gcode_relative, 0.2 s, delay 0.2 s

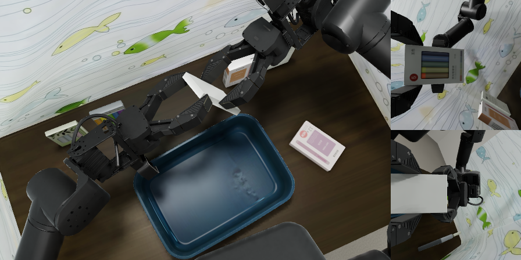R 398 -97 262, -32 88 -34, 87 14 -47, 75. L 411 -71 294, 22 -97 13, 87 14 -47, 75. Camera 161 37 1032, 23 -9 -97, -37 -93 0

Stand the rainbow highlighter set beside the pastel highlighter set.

T1 G91 G1 X-0.4 Y-0.3 Z0.2 A-0.1 B-0.1 C-0.1 S97.4
T2 G91 G1 X0.0 Y0.0 Z0.0 A0.0 B0.0 C0.0 S67.7
